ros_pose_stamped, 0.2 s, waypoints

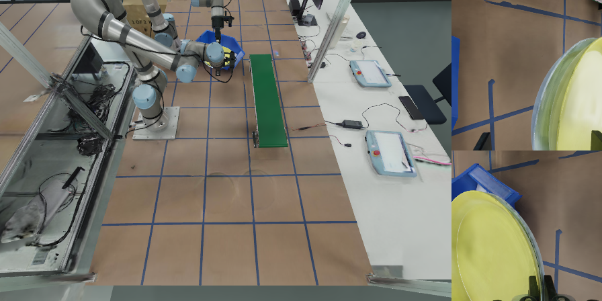R 378 -112 206, 0 66 -75, 0 -75 -66, 9. L 375 66 202, 0 -67 -75, 0 -75 67, 88. Camera 433 -1118 967, -1 50 -87, 100 0 -2
right_pose: {position: {x: 0.3781, y: -0.1121, z: 0.2061}, orientation: {x: -0.935, y: 0.002, z: 0.001, w: 0.355}}
right_gripper: {position: 0.0093}
left_pose: {position: {x: 0.3748, y: 0.0658, z: 0.2024}, orientation: {x: 0.935, y: -0.001, z: 0.001, w: 0.356}}
left_gripper: {position: 0.0878}

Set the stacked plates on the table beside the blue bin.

right_pose: {position: {x: 0.3781, y: -0.1121, z: 0.2060}, orientation: {x: -0.935, y: 0.001, z: 0.001, w: 0.355}}
right_gripper: {position: 0.0003}
left_pose: {position: {x: 0.3732, y: 0.0628, z: 0.1990}, orientation: {x: 0.934, y: -0.001, z: -0.001, w: 0.356}}
